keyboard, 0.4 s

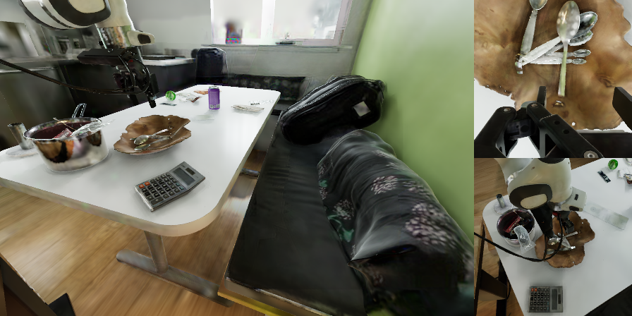R -304 175 639, 7 99 14, -94 2 33, 71. Camera 314, 1 50 86, 100 -3 0

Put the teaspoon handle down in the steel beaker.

> d7 f9 w2 i2 x1
